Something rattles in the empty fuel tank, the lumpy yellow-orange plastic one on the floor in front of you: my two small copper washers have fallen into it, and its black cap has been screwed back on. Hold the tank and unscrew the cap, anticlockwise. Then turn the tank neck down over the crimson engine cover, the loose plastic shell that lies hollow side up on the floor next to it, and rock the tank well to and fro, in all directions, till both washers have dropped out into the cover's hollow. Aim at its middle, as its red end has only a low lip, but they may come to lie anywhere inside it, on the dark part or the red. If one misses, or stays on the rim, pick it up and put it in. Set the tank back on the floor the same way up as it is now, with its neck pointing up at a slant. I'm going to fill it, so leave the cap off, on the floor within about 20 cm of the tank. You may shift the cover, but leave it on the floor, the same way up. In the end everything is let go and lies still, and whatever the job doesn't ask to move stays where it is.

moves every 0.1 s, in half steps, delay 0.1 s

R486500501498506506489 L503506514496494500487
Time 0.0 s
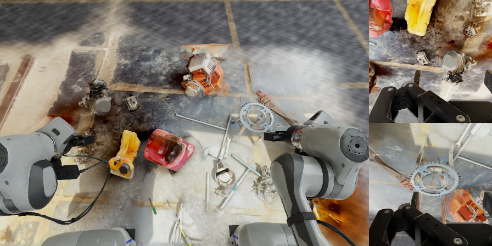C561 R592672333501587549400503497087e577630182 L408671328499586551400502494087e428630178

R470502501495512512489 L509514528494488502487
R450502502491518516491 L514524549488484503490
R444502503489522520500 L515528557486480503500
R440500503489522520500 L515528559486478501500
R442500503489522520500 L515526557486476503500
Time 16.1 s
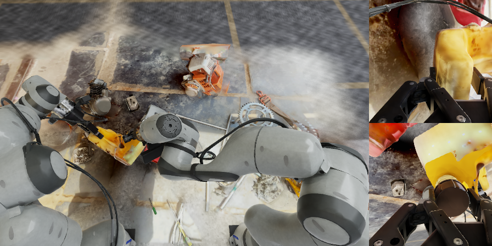C561 R450692342451582531421475444048e580606270 L405718349557575466565434462051e409612274

hold
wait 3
R518492497 L499496514506504500490
R536486492498500496490 L501492528512510501490
R559490487494500494490 L506482550520520501490
R565494485494500492490 L509480562526526501490
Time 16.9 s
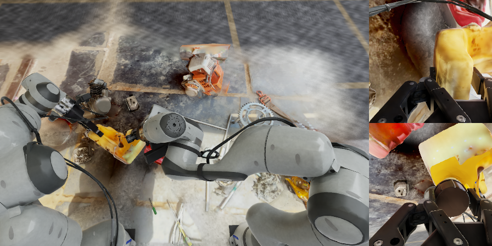C561 R455690341453583530421476444048e586607271 L406716353556577468562436454051e410612275

R569502481496500494490 L513476569528526503490
R567506481496500494490 L517476563526526503490
R567512481 L523474557526526503490
R567514483496500496490 L527474557526526501490
R565516481 L532474552528526501490
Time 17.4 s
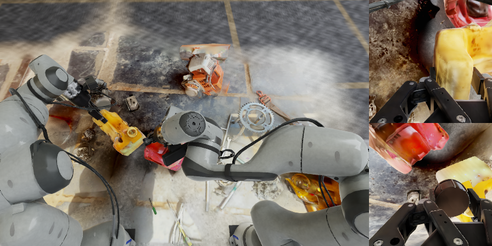C561 R473691337457586527420478445048e604611270 L411710370547585476547453425051e412613277

R565516483496500496490 L536472550528526501490
R565518483498500496490 L542470544526524503490
R565520483498500496490 L544468542526524503490
R563520483498500496490 L546468538528526501490
R563522483 L549468532528526501490
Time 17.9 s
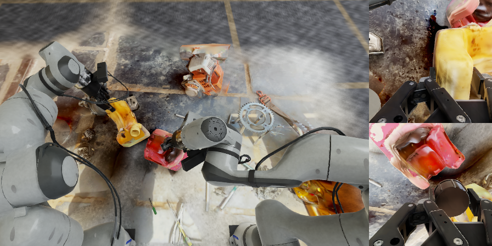C561 R489696333461588525419479446048e619616266 L421702382541590488526476407051e416611275

R563522483498498496490 L555470527526524501490
R563524483 L557470525526524501490
R563522483498500498490 L559470521526524501490
R561524483498500498490 L557468517528524501490
R555522485 L560468511528524501490
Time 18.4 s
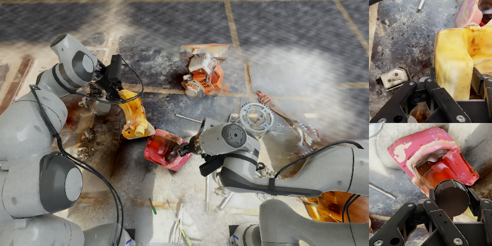C561 R506702329463590524418481446048e632623258 L436693389538592501502501400051e421608270

R547518488498500498490 L562470505526524501490
R535514490 L562472501526524501490
R526512491 L562470499526524499490
R512506495 L560470493528524499490
R506504498 L561472489528524501490
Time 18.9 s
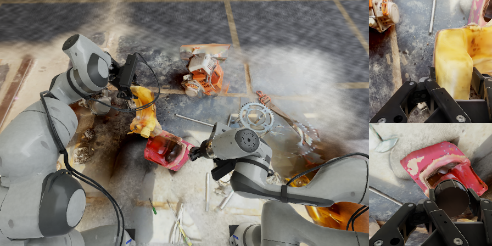C561 R515706326464591523418481446048e639629251 L453685390539591515478525406051e426605261

L561474485528524501490
Re507510512 L563474481526524501490
Re507510512 L557476477526524499490
L557478473528524499490
L556480467528524499490
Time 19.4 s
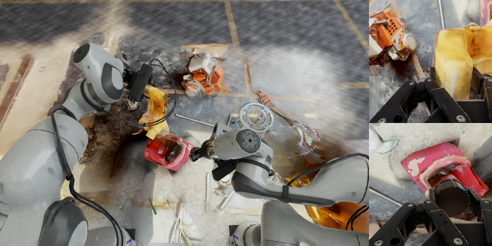C561 R516706326464590523418481446048e640630251 L469678385543586527456546423051e431603250

L556480465528524501490
L552480460528526501490
L548482458530526501490
L544486452528524499490
L542488448528524499490
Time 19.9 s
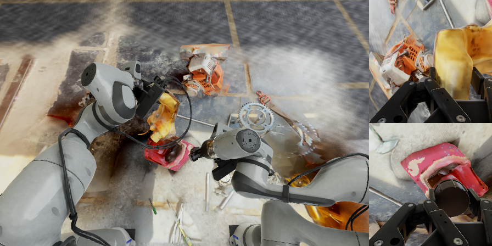C561 R516706326464591523418481446048e640631252 L483673375550578536439562451051e433602236

Re506508510 L537492446528526499490
Re507510512 L533492445528526499490
L517496469516514499490
L513496473516510499490
L513498471518516501490
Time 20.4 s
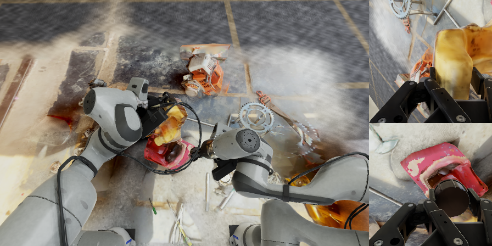C561 R516706326464591523418481446048e641632253 L492672363558570541431569478051e431604222

L516498461518514499490
L505496476510506498490
L503496486508506498490
L505500484510510500490
L505500480510508500490
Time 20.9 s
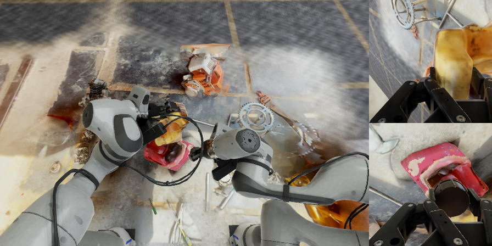C561 R516706326464591523418481446048e641632253 L494672356562566543429570494051e429605217

Re506510510 L501498482508504498490
Re508510510 L503498486506504498490
L503498488506506500490
L503498488506506500490
L501496488506504498490
